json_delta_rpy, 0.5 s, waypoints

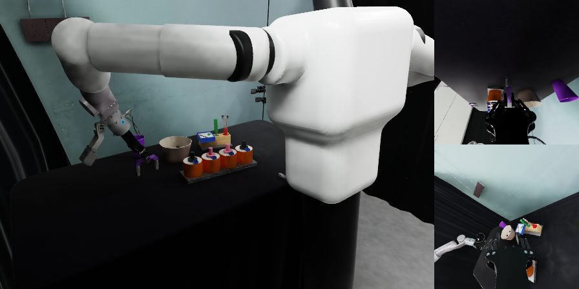R 483 -175 252, 77 62 -16, 34 -60 -72, 49. L 471 290 96, 10 -49 -87, 98 20 1, 12. Camera -438 532 525, 80 -46 -39, -50 -87 -1

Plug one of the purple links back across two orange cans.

{"right": {"position": {"x": -0.2, "y": 0.0, "z": 0.6}, "rotation": {"roll": -0.1, "pitch": 0.0, "yaw": -0.1}, "grip": 0.70}, "left": {"position": {"x": -27.7, "y": -87.9, "z": 70.0}, "rotation": {"roll": 0.1, "pitch": -0.6, "yaw": -6.6}, "grip": 0.00}}
